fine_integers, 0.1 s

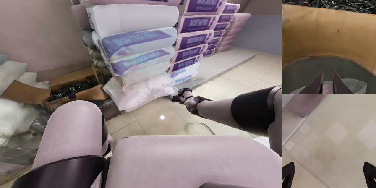R 590 -329 81, 33 -11 -94, -30 -95 0, 89. L 500 599 202, 66 62 -43, 68 -73 0, 12. Base. Camera 66 61 738, 71 0 -71, 0 -100 -1
58985,-32896,8117,30007,-4619,5406,8944,49982,59911,20178,-22022,-8695,-13972,1197,0,0,0

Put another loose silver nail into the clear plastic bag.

58984,-32914,8123,30007,-4630,5409,8936,48521,58123,20214,-23404,-8939,-12620,1170,-12,1,1
